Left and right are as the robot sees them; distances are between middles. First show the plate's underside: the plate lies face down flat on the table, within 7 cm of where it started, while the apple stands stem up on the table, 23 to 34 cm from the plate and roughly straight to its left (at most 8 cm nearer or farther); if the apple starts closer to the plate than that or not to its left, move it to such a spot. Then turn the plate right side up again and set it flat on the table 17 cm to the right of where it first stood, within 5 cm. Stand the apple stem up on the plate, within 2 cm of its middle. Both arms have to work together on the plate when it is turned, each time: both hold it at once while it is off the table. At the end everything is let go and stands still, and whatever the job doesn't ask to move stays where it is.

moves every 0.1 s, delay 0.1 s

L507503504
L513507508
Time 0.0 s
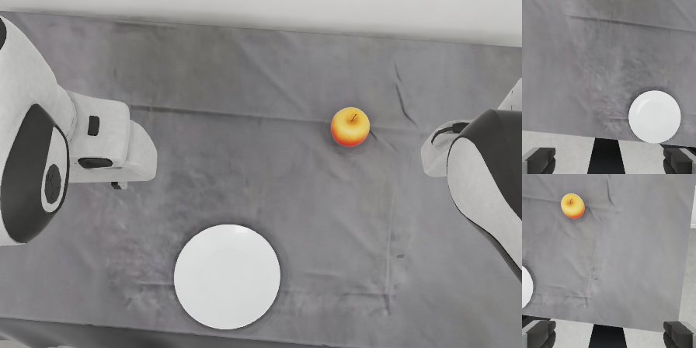C567 R567662315500600499600500504078e571577200 L444662312502600502600498502079e445578196

L523512513
L530517518
L537521523
L540524526
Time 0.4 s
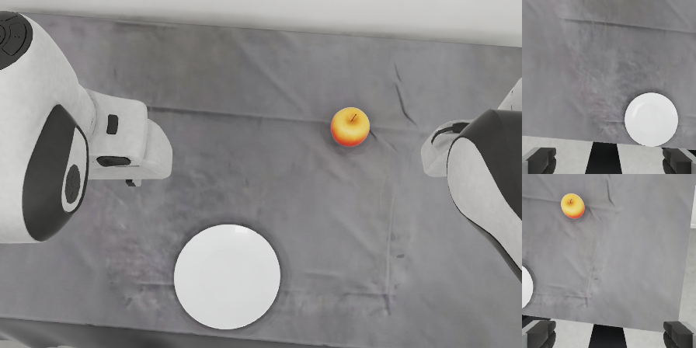C567 R567662315500600499600500504078e571577200 L449664314502600503600498500078e445577199

L542525529
L543525530
L543525530498498500500
L543526530498498500500
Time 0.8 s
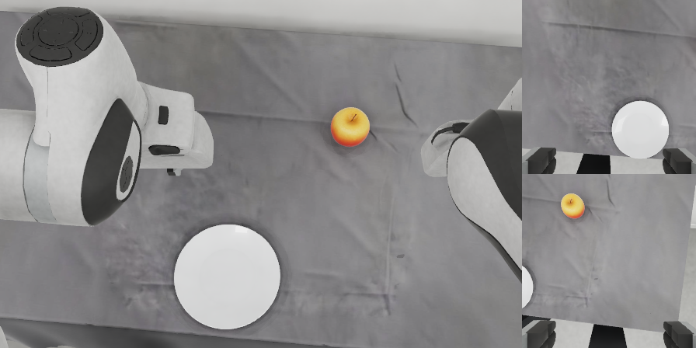C567 R567662315500600499600500504078e571577200 L460669321502600503600499500078e445573209

L534521525498498500500
L535521525498498499500
L536522526498497499500
L540523528499497499500
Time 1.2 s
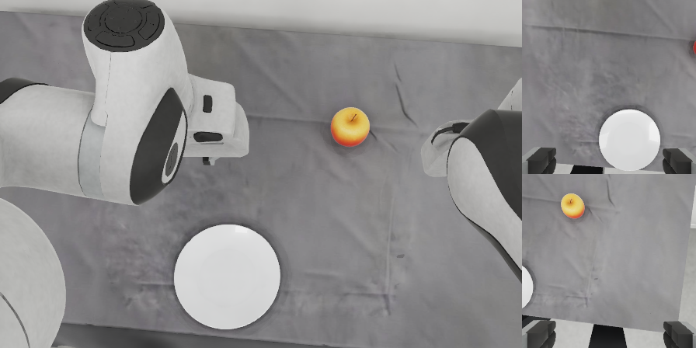C567 R567662315500600499600500504078e571577200 L470675327500600502600500500078e447571221

L534521523
L535522524
L536523525
L540524528
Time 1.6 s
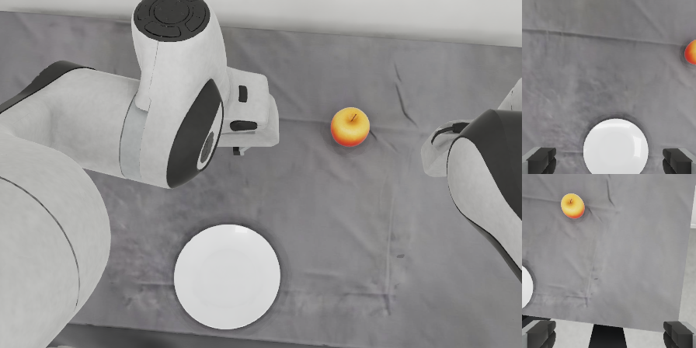C567 R567662315500600499600500504078e571577200 L479679333501600502600499500078e449570232

L533521524
L534522525
L535523526
L539525528
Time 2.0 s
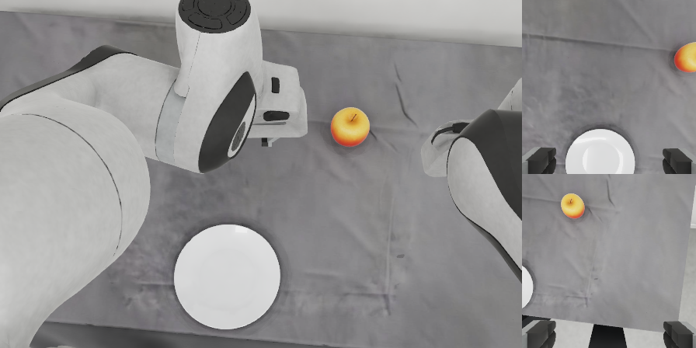C567 R567662315500600499600500504078e571577200 L489684338502600501600498501078e452572243

L533522524
L535523524
L536524526
L540525528500499501500
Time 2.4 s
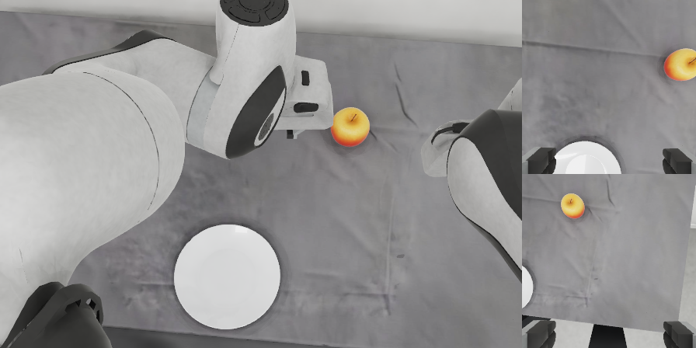C567 R567662315500600499600500504078e571577200 L498689344501600501600499501078e454574253

L534522524
L536523525
L537524526
L540525528
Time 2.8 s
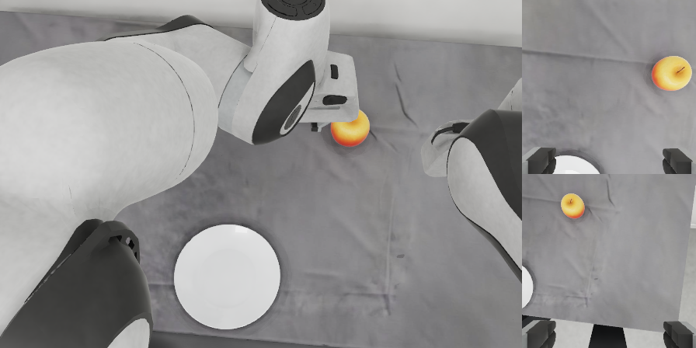C567 R567662315500600499600500504078e571577200 L507694349501600501600499500078e457578263

L533522524
L534523524
L535523526
L539524528
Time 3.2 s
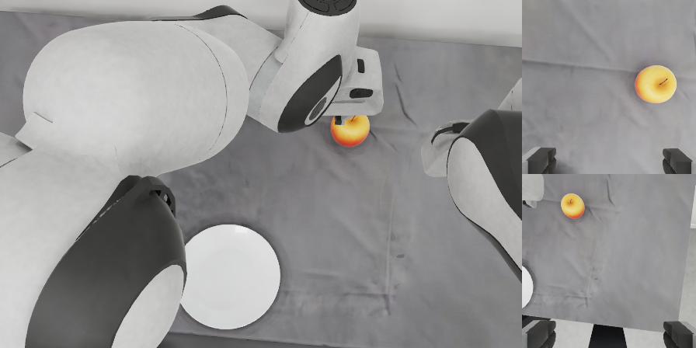C567 R567662315500600499600500504078e571577200 L517699355501600501600499500078e461584272

L532521524
L532524524499498502500
L531525525498498502500
L532525526499498502500
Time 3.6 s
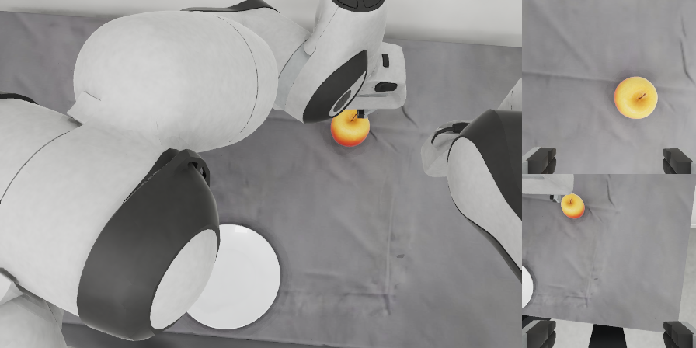C567 R567662315500600499600500504078e571577200 L527704360502600501600498500078e466590279

L528522524
L522524519
L515524515
L510523512500498503500
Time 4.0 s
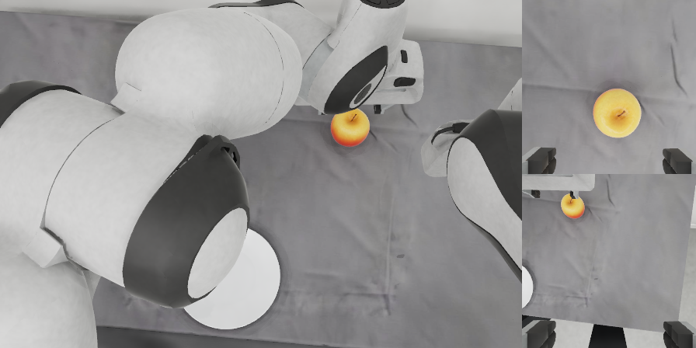C567 R567662315500600499600500504078e571577200 L535709365502600500600498500078e470597285

L507521511
L506518509
L505515508
L504513507
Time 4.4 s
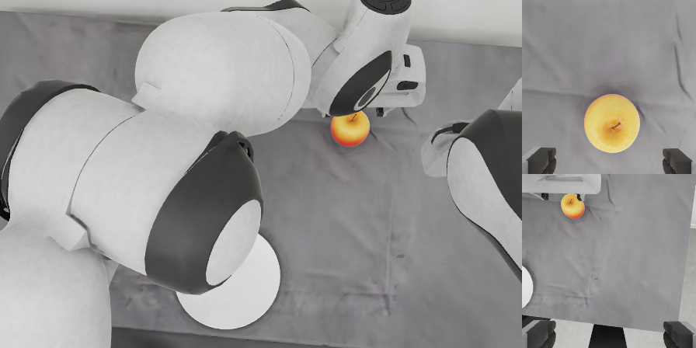C567 R567662315500600499600500504078e571577200 L536715367501600500600499501078e472601288

L503513506
L502513506
L502512505
L502509505
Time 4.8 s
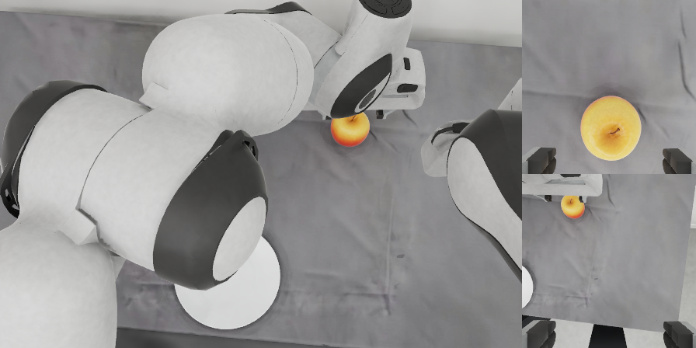C567 R567662315500600499600500504078e571577200 L537717367501600499600499501078e473603289

L502507505
L502505506
L502504506
L502504504
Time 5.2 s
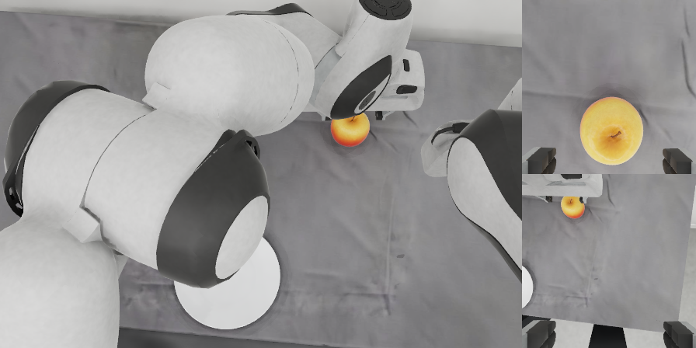C567 R567662315500600499600500504078e571577200 L537718368500600499600500501078e473604290

L502504503
L501503502
L501501501
hold
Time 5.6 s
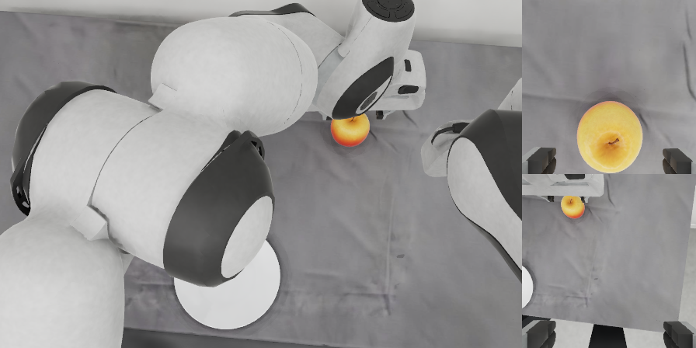C567 R567662315500600499600500504078e571577200 L537719368499600500600501502078e474605290

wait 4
L499502499
L499504499
L499511499
L499518499
L499523498
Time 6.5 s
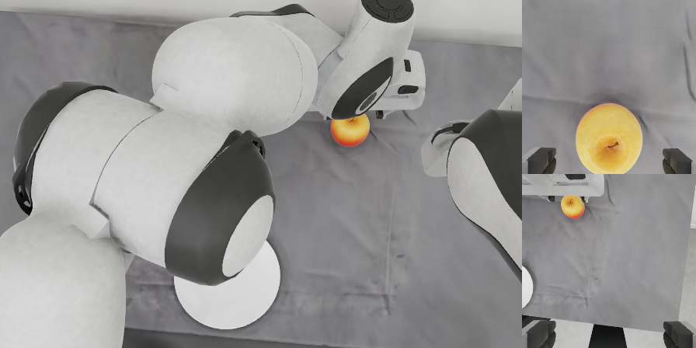C567 R567662315500600499600500504078e571577200 L537720369499600500600500502078e475606291

L499524499
L500520499
L500516500
L501512501
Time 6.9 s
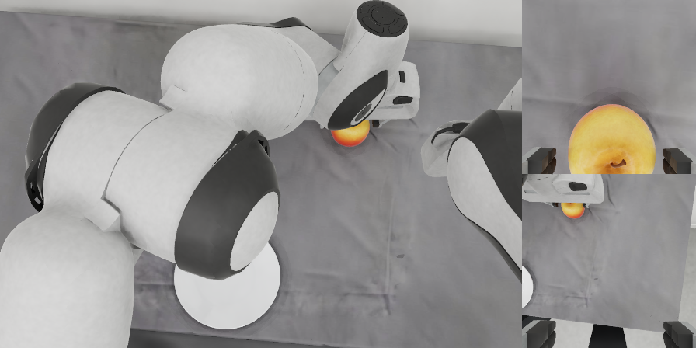C567 R567662315500600499600500504078e571577200 L537727368499600500600501502078e475609292

L501510502
L501510502
L501508502
L501508502
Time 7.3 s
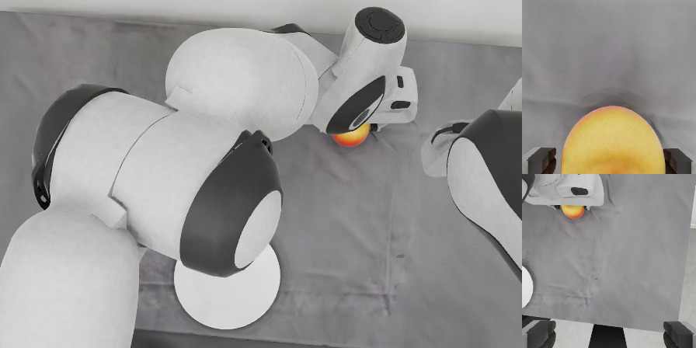C567 R567662315500600499600500504078e571577200 L537730368499600500600501502078e476611293

L502508502
L502506502
L501504502
L501502501500500500495
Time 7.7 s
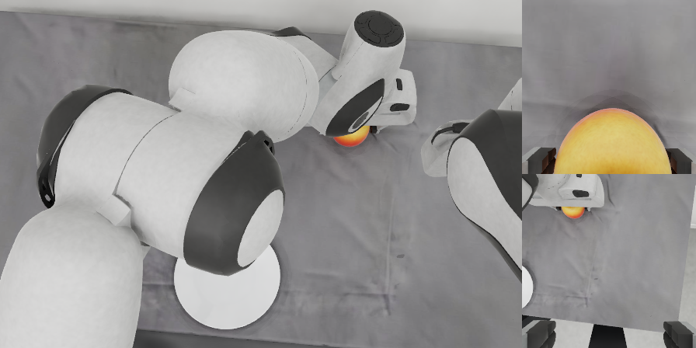C567 R567662315500600499600500504078e571577200 L537732368499600500600501502078e476612294

L501501501500500500495
L501501501500500500494
L501501501500500500494
L500501501500500500495
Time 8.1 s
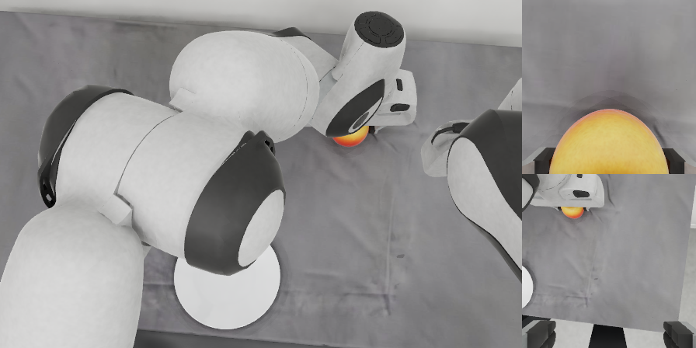C567 R567662315500600499600500504078e571577200 L537732368500600500600500502070e477612294

L500501501500500500494
L500501501500500500495
L500501501500500500495
L500496500500500500507
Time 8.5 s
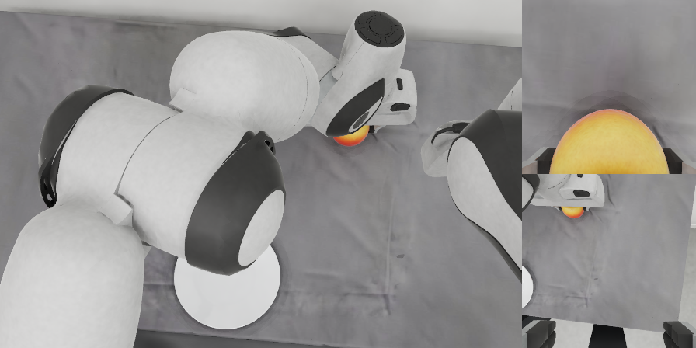C567 R567662315500600499600500504078e571577200 L537732368500600500600500502068e477612294

L500491500
L498477499
L496463498
L482461490
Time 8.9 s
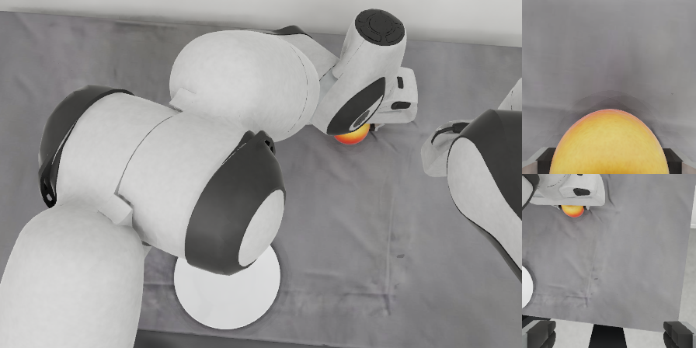C567 R567662315500600499600500504078e571577200 L537731369500600501600500502067e476611294

L467463482
L455470474
L447479469497501500500
L444484467497502499500
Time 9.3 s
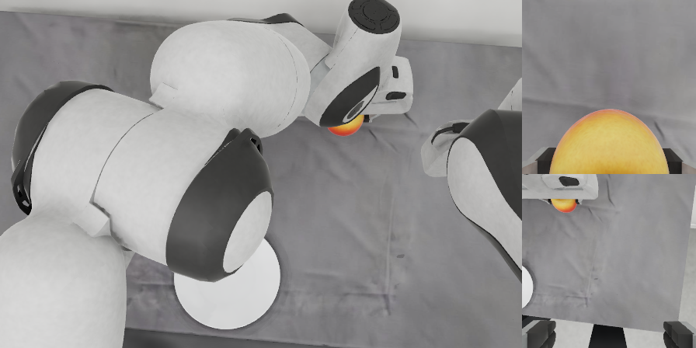C567 R567662315500600499600500504078e571577200 L532723369499600502600501503067e473605291

L445488465498502499500
L457489469498502498500
L459489468498502498500
L457489468498502498500
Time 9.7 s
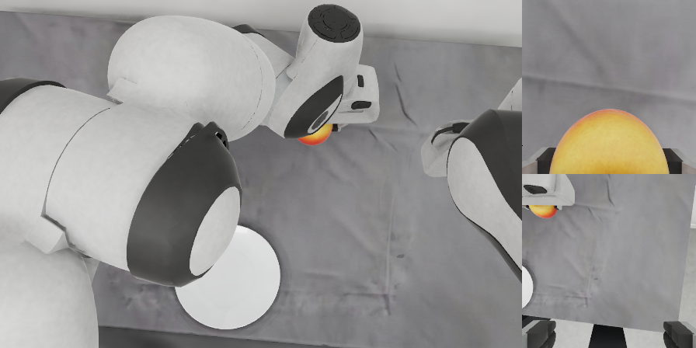C567 R567662315500600499600500504078e571577200 L518723364498600501600502504067e467598288

L453489467499502498500
L460489471499502498500
L458489470499502498500
L456489469499502498500
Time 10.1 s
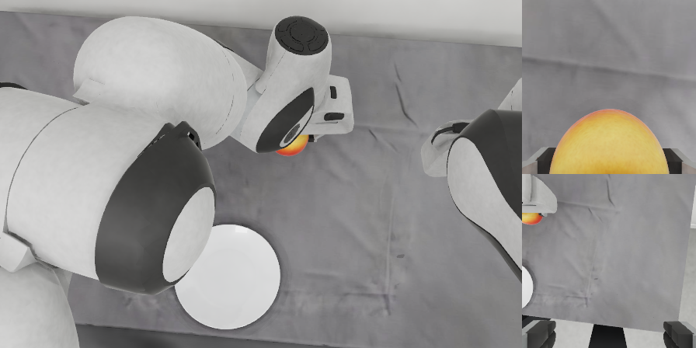C567 R567662315500600499600500504078e571577200 L508723358498600501600502504067e463594284

L452489468
L459490472
L458490471
L456490470
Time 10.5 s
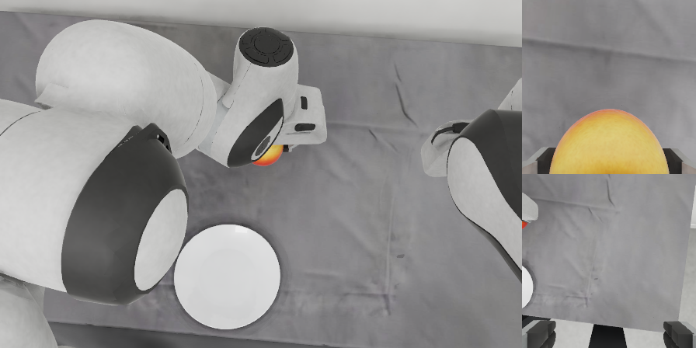C567 R567662315500600499600500504078e571577200 L497722354499600500600501503067e458589281

L452491468
L460491471
L458491471
L457491470
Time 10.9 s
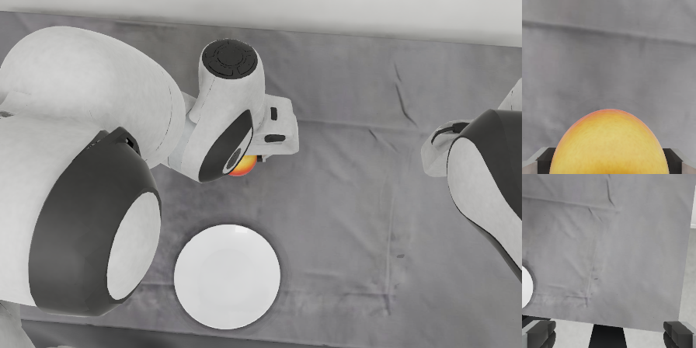C567 R567662315500600499600500504078e571577200 L486722349499600500600501503067e454586278

L453492468
L461492471
L459492471
L458492470
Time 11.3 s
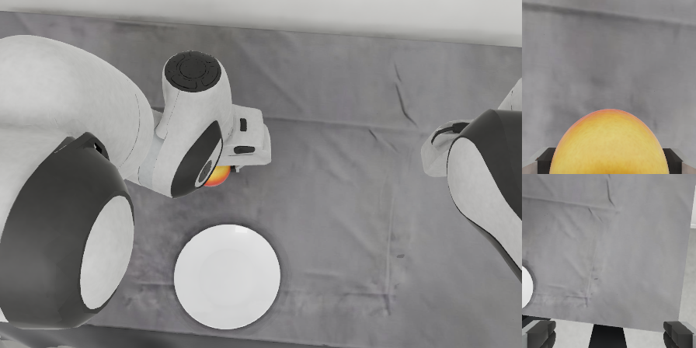C567 R567662315500600499600500504078e571577200 L475722344499600500600501503068e451583274

L453492468
L461493471
L460493471
L459493470
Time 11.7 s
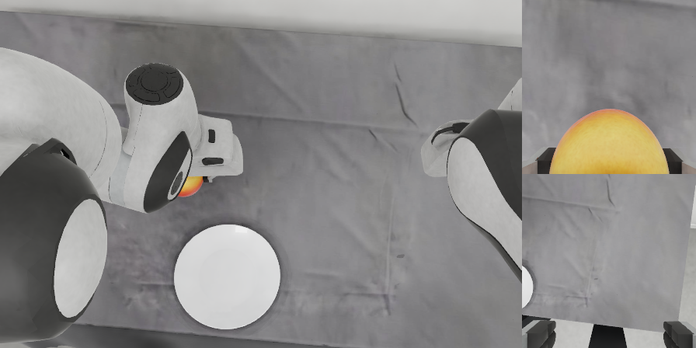C567 R567662315500600499600500504078e571577200 L464721339499600500600501503068e447581271

L455493468
L462493471
L461493470
L460494470
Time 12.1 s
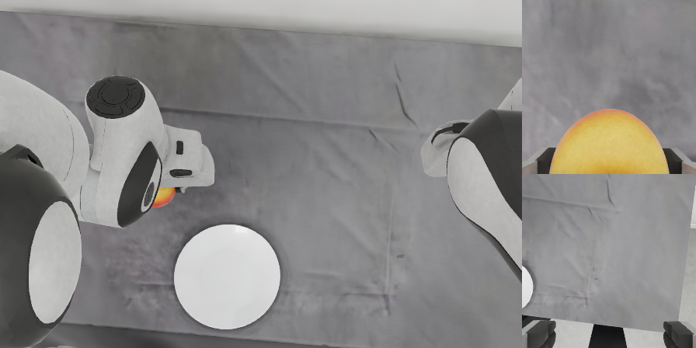C567 R567662315500600499600500504078e571577200 L453721334499600500600501503068e444579267

L456494468
L464495471
L463495470
L462495469
